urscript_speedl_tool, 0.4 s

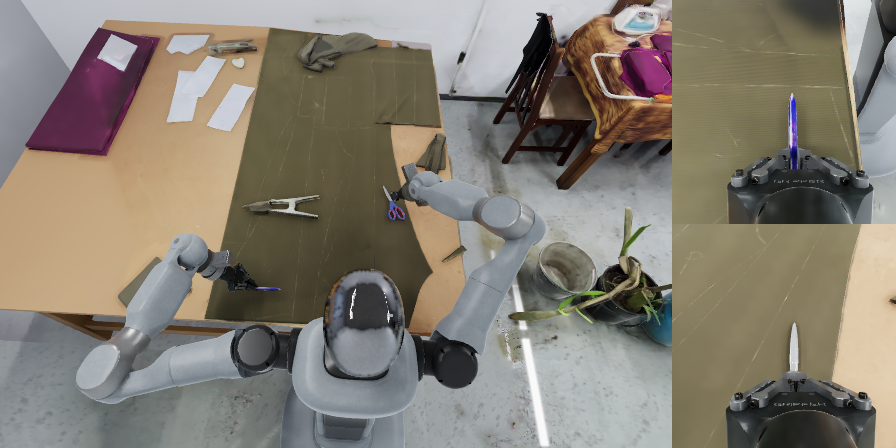R 231 1206 834, -18 86 47, 93 0 36, 0. L -263 1209 458, 50 87 -1, -3 0 -100, 10. Camera 1267, 1 86 51, 100 -1 0

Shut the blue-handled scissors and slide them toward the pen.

speedl(in_tool([-0.037, -0.007, -0.021, -0.01, 0.00, 0.02]), a=5) # right
rq_move(153) # right
speedl(in_tool([0.000, 0.001, 0.001, 0.00, 0.00, 0.01]), a=5) # left
rq_move(255) # left
